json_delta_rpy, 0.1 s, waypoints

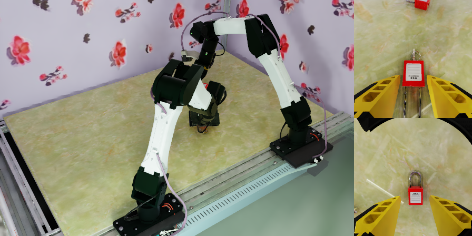R 497 -242 61, 18 16 -97, 61 -79 -1, 55. L 282 -99 19, 60 -35 -72, -50 -87 1, 51. Camera -653 644 900, 67 -45 -59, -56 -83 0

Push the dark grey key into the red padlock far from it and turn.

{"right": {"position": {"x": -0.9, "y": -0.6, "z": 0.0}, "rotation": {"roll": -0.3, "pitch": 0.2, "yaw": -0.6}, "grip": 0.60}, "left": {"position": {"x": -20.2, "y": 11.2, "z": 43.2}, "rotation": {"roll": 0.9, "pitch": 0.3, "yaw": -0.3}}}
